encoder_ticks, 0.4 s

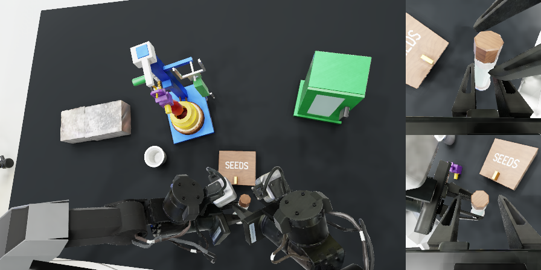R joints 30 70 -33 -10 13 10, 266 -147 128, 36 65 -67, 42 -76 -50, 49. L joints -64 116 -78 -4 1 -1, 242 -131 88, 8 -72 -69, -79 -46 40, 22. Camera 302 -190 703, 17 24 -96, 5 -97 -23
2393,2843,1675,1936,2201,2166,49,1316,3368,1160,2008,2058,2038,22

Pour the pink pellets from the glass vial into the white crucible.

2397,2852,1676,1926,2198,2172,48,1316,3368,1160,2008,2058,2038,0
